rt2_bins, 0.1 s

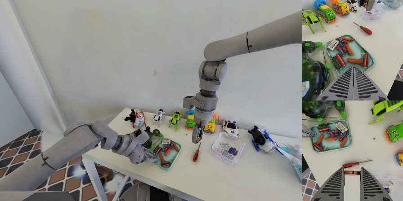R 209 -197 115, -1 1 -100, 70 -71 -1, 47. L 171 15 19, 25 -63 -74, -93 -36 -1, 0. Base. Camera -240 25 566, 89 1 -46, 0 -100 -2

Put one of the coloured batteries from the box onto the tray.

0 126 149 127 128 127 126 177 128 128 128 128 128 128 255 128 128 128
